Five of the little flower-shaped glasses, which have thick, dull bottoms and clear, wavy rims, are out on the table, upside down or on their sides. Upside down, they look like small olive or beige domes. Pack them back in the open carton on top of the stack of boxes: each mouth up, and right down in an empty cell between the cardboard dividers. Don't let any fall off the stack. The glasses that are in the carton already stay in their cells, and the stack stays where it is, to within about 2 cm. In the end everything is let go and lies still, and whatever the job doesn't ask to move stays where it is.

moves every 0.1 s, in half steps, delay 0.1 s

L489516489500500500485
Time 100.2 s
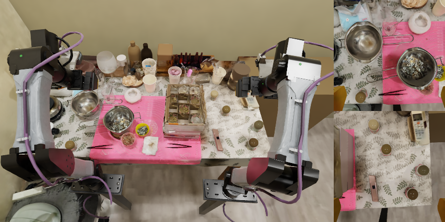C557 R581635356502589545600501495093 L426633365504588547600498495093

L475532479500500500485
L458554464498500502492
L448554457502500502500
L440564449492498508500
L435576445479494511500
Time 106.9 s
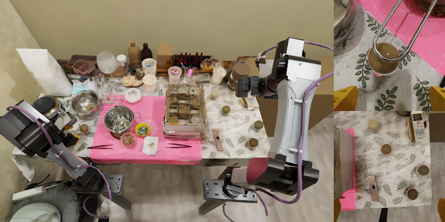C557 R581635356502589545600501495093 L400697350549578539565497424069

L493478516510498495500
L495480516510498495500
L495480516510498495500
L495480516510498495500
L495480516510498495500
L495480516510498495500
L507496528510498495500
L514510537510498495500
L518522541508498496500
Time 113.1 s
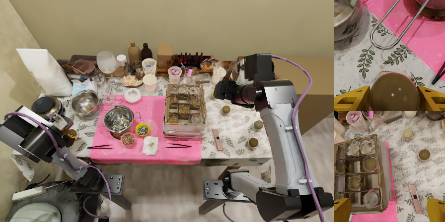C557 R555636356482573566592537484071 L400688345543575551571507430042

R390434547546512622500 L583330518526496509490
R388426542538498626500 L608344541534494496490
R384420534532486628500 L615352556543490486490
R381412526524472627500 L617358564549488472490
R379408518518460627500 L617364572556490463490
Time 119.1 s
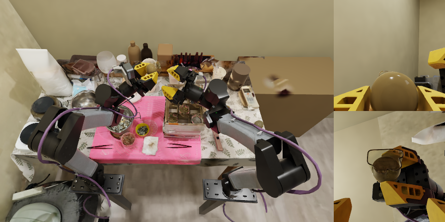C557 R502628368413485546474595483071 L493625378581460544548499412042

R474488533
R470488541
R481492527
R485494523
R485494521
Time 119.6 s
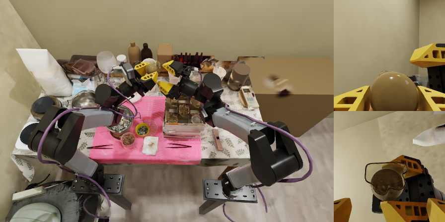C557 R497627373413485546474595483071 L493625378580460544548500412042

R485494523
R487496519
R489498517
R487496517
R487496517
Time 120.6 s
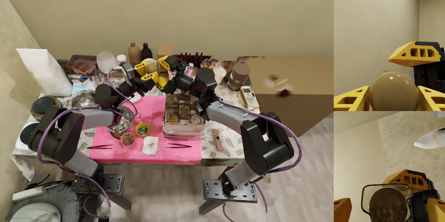C557 R493627379413484546474595483071 L493625378580460544548500412042

R498498504
R498498504
R498498504
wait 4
R500502500500500498460
R500502500502500498460
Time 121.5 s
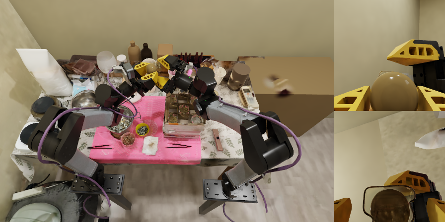C557 R493626379413484546474595483053 L493625378581460544548499412042

R500502500500500498460
R502500500502500498460
R502500500502500498460
R502500500502500498460
hold
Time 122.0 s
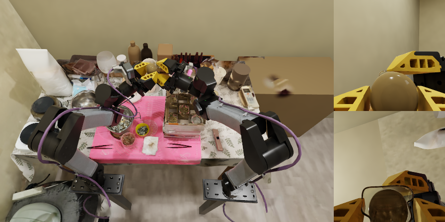C557 R493627379413485546474595483044 L493625378580460544548500412042

hold
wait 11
L500504500498502500521
L500504500498502500521
L500504500498502500520
R500500500494500504490
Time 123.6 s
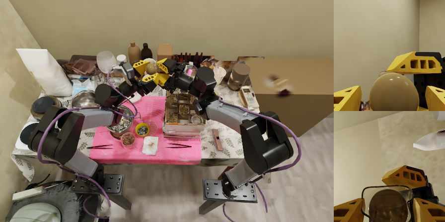C557 R493627379413485546476596486044 L493625378580460544548500412062

R500498498494498506490
R500498498494498506490
R500498500494498506490
R524494505494498506490 L487508489496502504500
R548490510494500504490 L471512481494502508500
R570502503487520487490 L448518465487502523500
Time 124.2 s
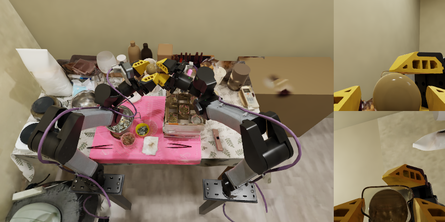C557 R495627380413485546477596487044 L491625378580461546549499413063

R582514492481540473490 L434522449480504535500
R580524472479556447490 L445522447453510522500
R582546470478570425490 L462540456422514506500
R577580482471572402490 L477566471390518489500
R579596490470570386490 L475574481373518476500
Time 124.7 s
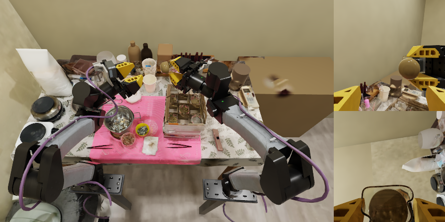C557 R508625377429510570501599486044 L478622370583478551548482414063

R587596490472564376490 L471564479372514466500
R597592483475556369490 L469548474374512458500
R599586481477546365490 L470530468382510448500
R601584481479540361490 L470518466389508440500
R603584475479532359490 L474508465403506441500
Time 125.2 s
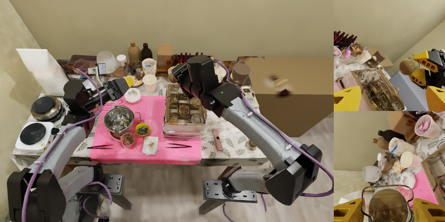C557 R517635375475554580562573470044 L470631368581498559533418452063

R608572469481524357490 L478506465413504444500
R606558469486518371490 L486508467428506452500
R604546469490514383490 L489510471438506461500
R594544471494512418490 L495512476453506472500
R585554472497512446490 L499512478465506478500
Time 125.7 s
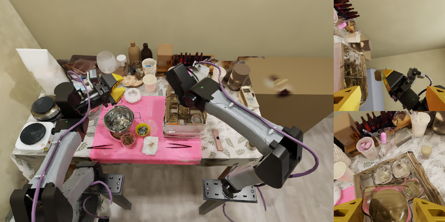C557 R529645371521562576592514464044 L464632366579501561506400494063

R567560475498510466490 L505506480481506487500
R549542482503510482490 L505502482490506494500
R532508494510510495490 L507502484496506498500
R526494499512512497490 L507502486
R526494497512512497490 L507500486
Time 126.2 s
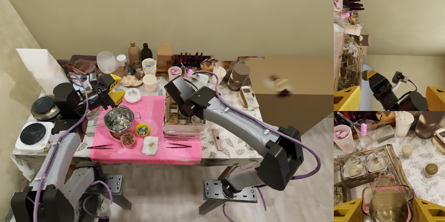C557 R534654368528562573594500465044 L464633365579502561500400503063

R528496495510512497490 L507498486504506500500
R528498495510512497490 L507498486504506500500
R528500493508512496490 L507498486504506500500
R528500493508512494490 L505498486504504500500
R528500493506512494490 L505498486506504502500
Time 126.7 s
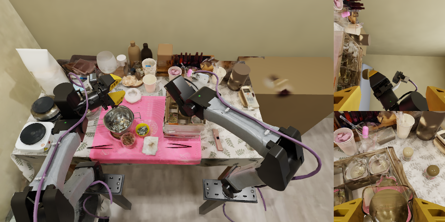C557 R534653368527562574594500465044 L464633365579502561500400504063

R528500493508512494490 L505498486506504502500
R528500493506512496490 L505498486506504502500
R528500493506512496490 L505498486506504502500
R528500493506512496490 L505498486506504502500
R528500493506512496490 L505498486506504502500
R528502493506512496490 L505498486506504502500
R524502493506510496490 L505498486506504502500
R518500495506508498490 L505500488504504500500
R512500497506508500490 L504504492
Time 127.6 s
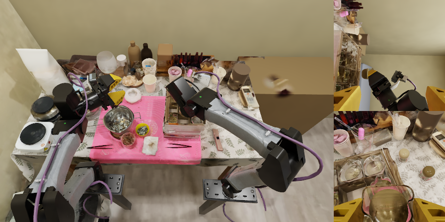C557 R536653368530560574593499463044 L465632363580501560500400502063

R510500497504506500490 L504508496
R504520490504506500490 L502506498
R499542482504506500490 L502504498
R499558484504506500490 L502504498
R497556488506506502490 L502504498
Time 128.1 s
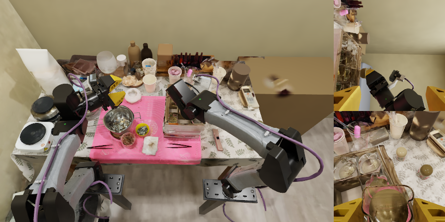C557 R537659366532560573593496462044 L465632363580501560500400503063

R494542496508506504490
R494524500508506506490
R494522502508504504490
R496524502506504504490
R498530498504504502490
